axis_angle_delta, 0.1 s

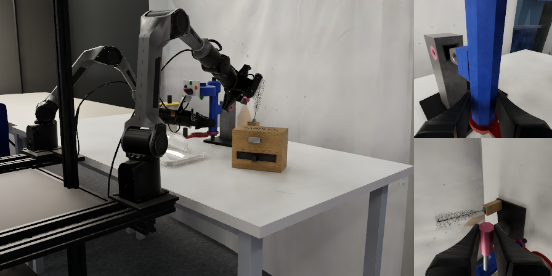R 491 -145 193, 81 24 -54, -56 5 -82, 17. L 514 44 87, 80 -58 -16, -59 -81 0, 32. Camera -523 -1103 349, 65 73 -20, 75 -66 0

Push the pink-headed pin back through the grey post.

right position: 3.9 1.1 1.5; rotation: -0.02 -0.99 0.11 13.2; gripper: 0.0
left position: 0.0 0.0 0.0; gripper: 0.0
